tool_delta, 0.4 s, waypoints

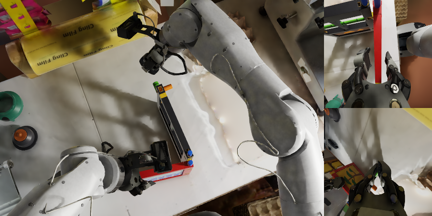R -47 916 407, -48 87 -12, 49 39 78, 0. L -35 912 114, 51 85 12, 21 1 -98, 39. Camera 1063, 0 95 30, 100 0 0

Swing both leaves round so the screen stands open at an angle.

R503476466499501498500 L500500500500500500501
